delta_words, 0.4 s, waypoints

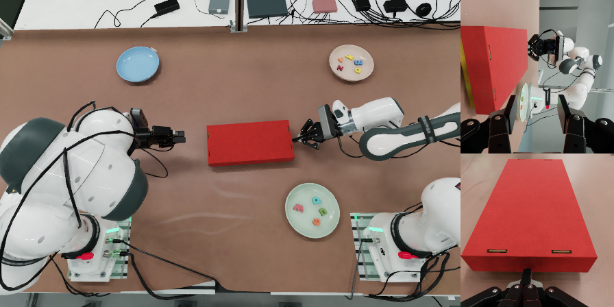R 246 897 366, -78 63 -6, -7 1 100, 0. L -189 786 336, 99 12 8, 12 -99 1, 49. Camera 938, -2 94 33, 100 2 0

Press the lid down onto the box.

R left 2 up 1 tipaway 0 L right 0 tipaway 0 open 1
